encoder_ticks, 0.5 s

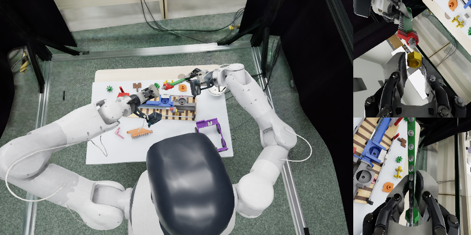R joints 158 48 -155 -77 -86 -52 -18, 555 -62 258, 26 86 -45, 72 14 68, 9. L joints -59 -49 68 -125 83 9 -2, 450 85 342, 57 -66 -49, -4 58 -82, 23. Camera 9 16 1235, 33 -2 -94, -5 -100 0
3846,2595,284,1172,1066,1457,1843,9,1378,1495,2822,627,2992,2147,2029,23

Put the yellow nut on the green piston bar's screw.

3846,2595,284,1172,1066,1457,1843,0,1427,1470,2763,645,2992,2161,1991,0
